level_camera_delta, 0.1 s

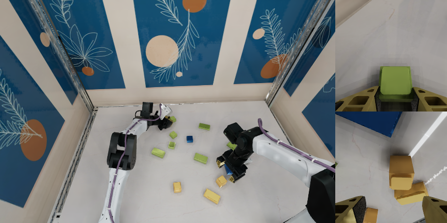R 230 730 310, -24 96 -11, 49 2 -87, 56. L -6 800 664, 76 51 41, 48 -1 -88, 31. Camera 814, -2 74 68, 100 3 0

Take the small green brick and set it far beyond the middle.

R502501495498500499499 L500500500500500500469
